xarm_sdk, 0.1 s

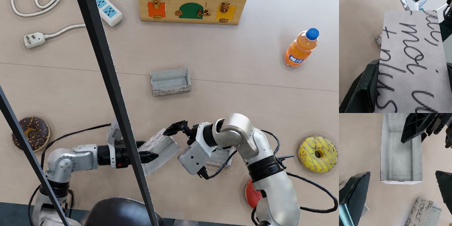R 254 -22 132, -21 67 -71, 43 72 55, 73. L 231 34 89, 37 -91 -19, -47 -36 81, 57. Camera 94 -48 917, 28 7 -96, 25 -97 0
right.set_servo_cartesian([253.6, -22.2, 131.8, 142.6, -26.1, 167.9])
right.set_gripper_position(758)
left.set_servo_cartesian([231.2, 34.4, 88.6, 103.1, -33.9, 14.8])
left.set_gripper_position(589)

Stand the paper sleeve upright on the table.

right.set_servo_cartesian([253.0, -21.3, 129.8, 142.5, -26.0, 168.0])
right.set_gripper_position(765)
left.set_servo_cartesian([230.9, 34.2, 88.8, 102.8, -33.7, 14.9])
left.set_gripper_position(561)
